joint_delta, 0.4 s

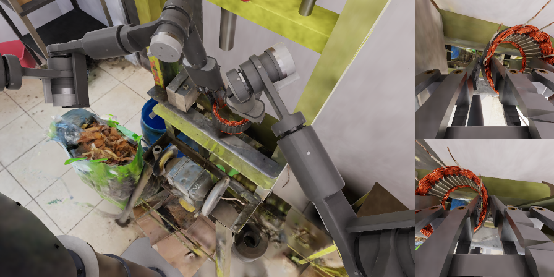R joints -19 83 26 -81 43 91 55, 607 -77 1039, 48 9 -87, 13 -99 -3, 17. L joints -144 -103 149 -77 -30 101 -75, 593 35 1037, 27 -12 -96, 14 -98 16, 18. Camera 181 -251 1654, 41 31 -86, 62 -79 0

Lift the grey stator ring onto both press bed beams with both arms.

R500500499502501499500519 L497503505501494497496518
